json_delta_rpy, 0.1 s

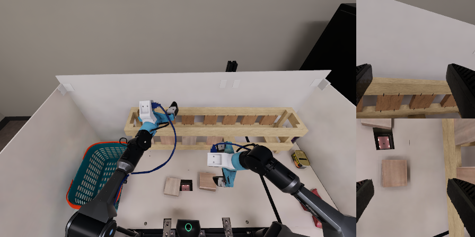R 242 -87 388, 34 29 -89, 94 -11 32, 95. L 472 143 530, 95 -28 -11, -24 -93 27, 94. Camera -49 71 1009, 67 1 -74, -1 -100 -2

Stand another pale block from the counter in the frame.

{"right": {"position": {"x": 0.8, "y": 10.0, "z": -6.6}, "rotation": {"roll": -1.9, "pitch": 0.1, "yaw": 3.6}}, "left": {"position": {"x": 0.0, "y": 0.3, "z": -0.1}, "grip": 1.00}}
